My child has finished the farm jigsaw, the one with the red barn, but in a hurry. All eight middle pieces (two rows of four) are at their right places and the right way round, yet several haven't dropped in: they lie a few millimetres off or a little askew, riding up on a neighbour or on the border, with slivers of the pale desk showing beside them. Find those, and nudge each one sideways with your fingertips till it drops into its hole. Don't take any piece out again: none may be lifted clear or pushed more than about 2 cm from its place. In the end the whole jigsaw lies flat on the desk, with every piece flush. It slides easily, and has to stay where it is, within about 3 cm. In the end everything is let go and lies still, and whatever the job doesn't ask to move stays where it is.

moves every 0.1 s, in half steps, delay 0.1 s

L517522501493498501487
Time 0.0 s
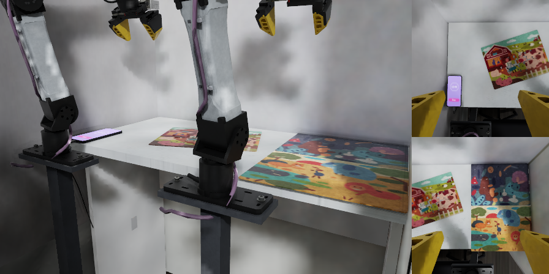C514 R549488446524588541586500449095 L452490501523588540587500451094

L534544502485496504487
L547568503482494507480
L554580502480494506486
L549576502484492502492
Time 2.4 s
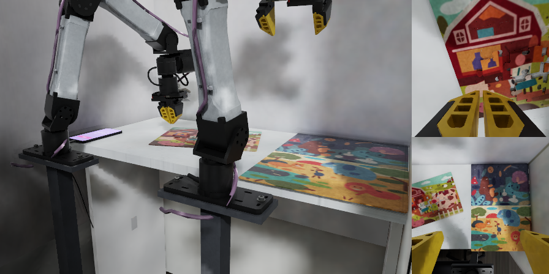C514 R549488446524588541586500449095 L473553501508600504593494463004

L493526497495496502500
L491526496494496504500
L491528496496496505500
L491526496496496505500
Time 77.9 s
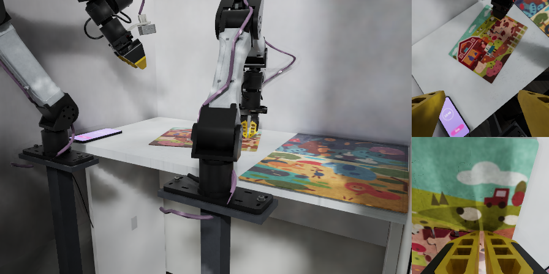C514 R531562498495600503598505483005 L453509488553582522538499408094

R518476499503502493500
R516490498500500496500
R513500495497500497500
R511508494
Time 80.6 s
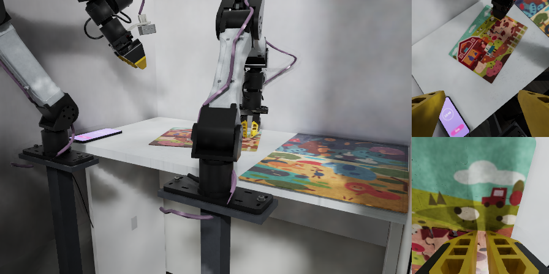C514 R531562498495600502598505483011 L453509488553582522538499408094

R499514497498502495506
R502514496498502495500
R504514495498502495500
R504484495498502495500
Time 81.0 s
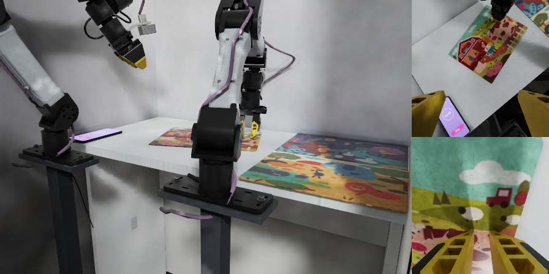C514 R530562498495600502599505484018 L453509488553582522538499408094

R504454495498502495500
R502434495498490495526
R499416497500476496526
R492408494502464496539
R486406487500458496526
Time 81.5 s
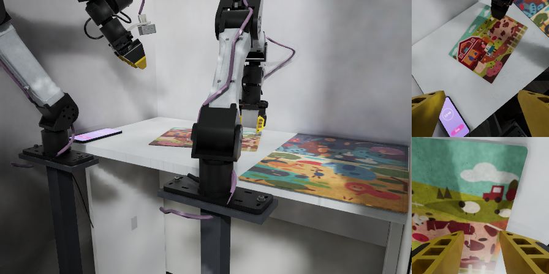C514 R532556498497600500600503490055 L453509488553582522538499408094

R477406477501454498539
R472398475503454497527
R461396470505452498514
R455398467508450497500
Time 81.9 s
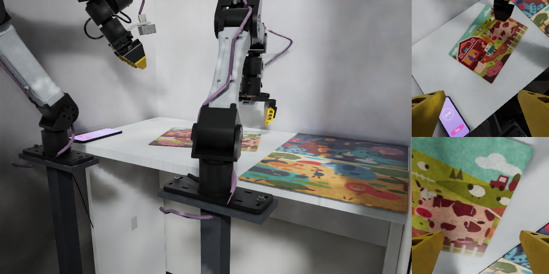C514 R530550494498600496600502508094 L453509488553582522538499408094

R458416471508462497500
R466438472505476498500
R473454477504488500500
R477462479504494500500
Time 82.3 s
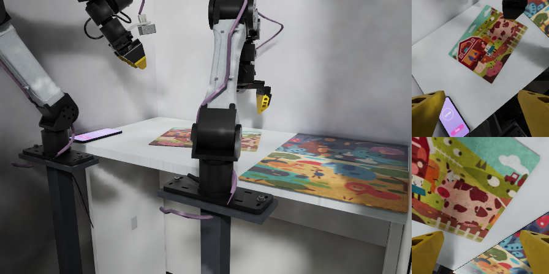C514 R526542491500600497597501524094 L453509488553582522538499408094

R474460480506496501500
R474454484509496500500
R477452492511496500500
R484456497511498500500
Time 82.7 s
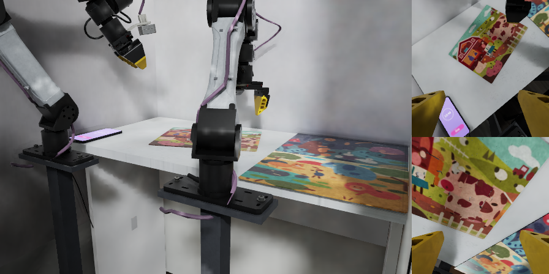C514 R524542488500600495597502526094 L453509488553582522538499408094

R487460499509498500500
R488462497509498500500
R488462497509498500500
R486462498509498500500
R486462498509498500500
R486462498508498501500
R487462499508498501500
R487462499508498501500
R487462499509498500500
R488462497509498500500
R488462497509498500500
R500500500500500500500
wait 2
R496494500
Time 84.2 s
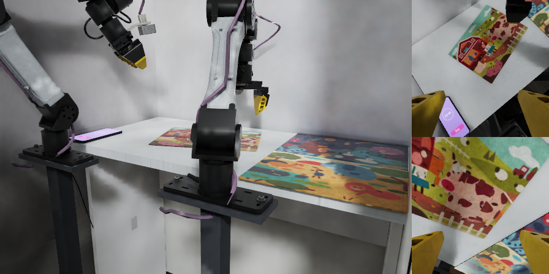C514 R524543488500600495597501526094 L453509488553582522538499408094

R494488499
R496488500
R496488500
R498488499
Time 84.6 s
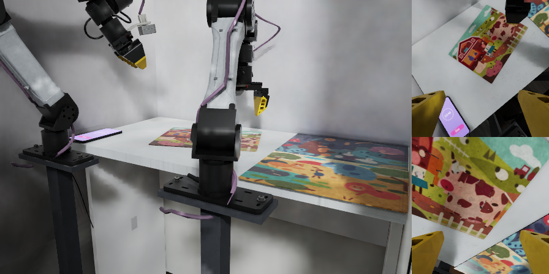C514 R524543488500600494597501526094 L453509488553582522538499408094

R498488499
R498488499
R496488500
R496488500
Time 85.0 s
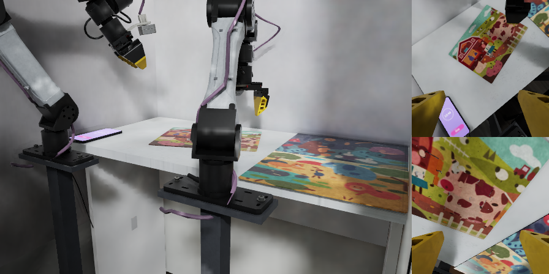C514 R524543488500600494597501526094 L453509488553582522538499408094

R498488499
R498488499
R498488499
R498488499
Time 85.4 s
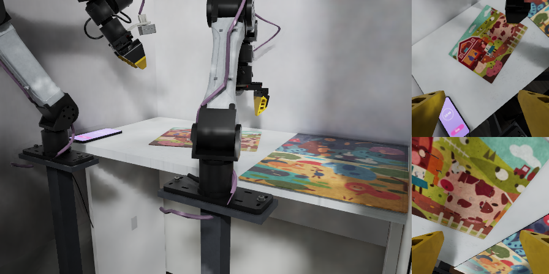C514 R524543488500600494597501526094 L453509488553582522538499408094

R498488499
done
